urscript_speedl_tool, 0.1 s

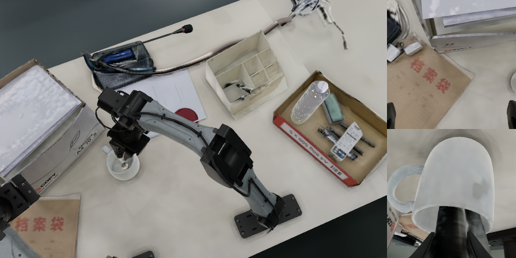R -205 955 246, -36 87 -34, 85 14 -51, 27. L -416 775 90, -27 90 33, 76 -1 65, 95. Camera 1082, 0 95 32, 100 0 0

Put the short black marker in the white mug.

speedl(in_tool([0.000, 0.000, 0.000, -0.02, 0.01, -0.01]), a=5) # right
rq_move(195) # right
speedl(in_tool([0.000, 0.000, 0.000, 0.00, 0.00, 0.00]), a=5) # left
rq_move(7) # left
